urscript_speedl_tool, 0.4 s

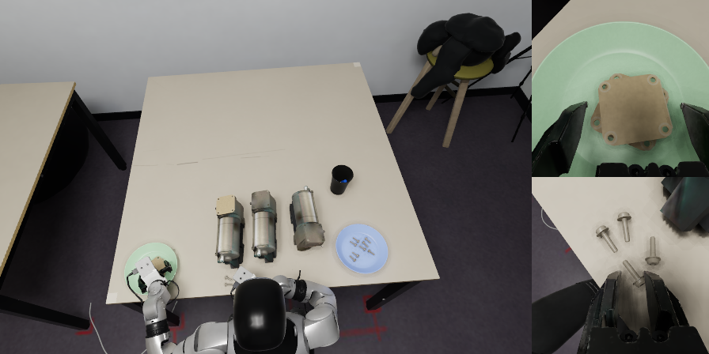R -107 1155 265, -56 74 37, 56 0 83, 19. L -415 1129 314, -42 64 65, 84 0 54, 81. Camera 1174, -2 85 52, 100 2 0

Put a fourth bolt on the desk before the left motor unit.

speedl(in_tool([0.000, 0.000, 0.000, 0.00, 0.00, 0.00]), a=5) # right
rq_move(196) # right
speedl(in_tool([-0.003, 0.000, 0.000, 0.04, 0.00, -0.03]), a=5) # left
rq_move(0) # left
